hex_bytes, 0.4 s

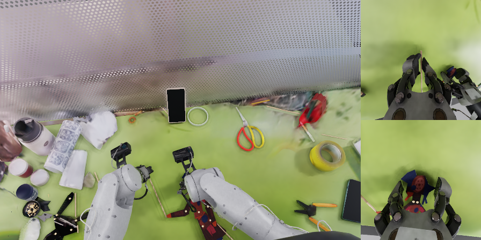R 46 1001 245, -10 95 28, 94 0 34, 82. L -125 971 267, 16 91 38, 87 -32 39, 3. Camera 1009, 0 90 44, 100 0 0

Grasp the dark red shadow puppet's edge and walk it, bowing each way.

8047EF7F08038167F034C7C67BE8C5803802802FFF
